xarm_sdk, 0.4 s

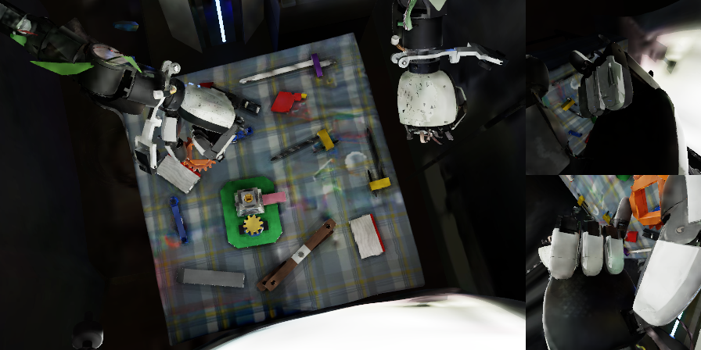R 414 -105 132, 6 -13 -99, -16 -98 12, 42, tips 39 108 72, 40 40 80, 22 77 8, 37 76 -6, 51 75 -20. L 427 316 132, -8 2 -100, 98 -18 -8, 27, tips 45 -96 67, 42 -42 69, 27 -70 9, 41 -69 -5, 55 -66 -17. Camera 666 -52 1104, -19 5 -98, 23 97 0
right.set_servo_cartesian([413.5, -105.2, 131.8, 173.3, -4.6, -8.8])
right.set_gripper_position(378)
right.move_thumb(38.7, 107.5, 72.4)
right.move_index(40.1, 39.7, 79.6)
right.move_middle(21.8, 77.4, 7.5)
right.move_ring(37.4, 75.9, -5.5)
right.move_little(51.1, 75.0, -19.6)
left.set_servo_cartesian([427.3, 316.2, 131.6, -175.4, -0.1, 79.3])
left.set_gripper_position(241)
left.move_thumb(45.1, -95.7, 67.4)
left.move_index(42.3, -41.6, 69.1)
left.move_middle(26.6, -70.1, 8.6)
left.move_ring(41.1, -68.6, -4.9)
left.move_little(55.0, -66.2, -17.4)

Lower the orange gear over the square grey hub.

right.set_servo_cartesian([478.9, -63.4, 185.0, 178.7, -12.1, -5.2])
right.set_gripper_position(254)
right.move_thumb(38.7, 107.6, 72.4)
left.set_gripper_position(300)
left.move_thumb(45.1, -95.5, 67.4)
left.move_index(42.3, -42.3, 68.9)
